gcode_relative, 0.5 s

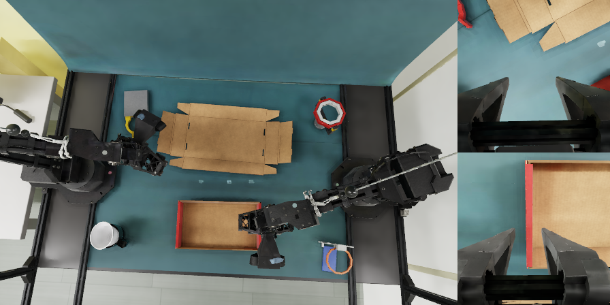R -144 -126 98, -11 1 -99, -3 100 1, 29. L 41 220 148, 19 -14 -97, -47 -88 4, 53. Camera -151 -23 1026, 24 1 -97, 5 -100 0

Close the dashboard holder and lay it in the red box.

T1 G91 G1 X0.0 Y0.0 Z0.0 A0.0 B0.0 C0.0 S29.5
T2 G91 G1 X40.4 Y22.0 Z-14.8 A0.5 B2.0 C12.1 S58.9
